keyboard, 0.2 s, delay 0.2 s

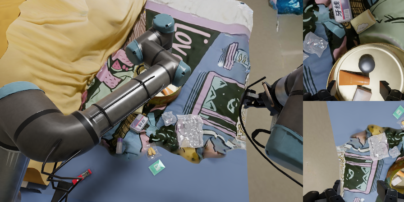R 306 526 282, 9 95 31, -95 -1 31, 68. L 42 786 578, 1 100 0, -73 0 68, 80. Camera 914, 0 86 50, 100 0 0

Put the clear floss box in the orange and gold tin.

L> a22 f19 s40 q3
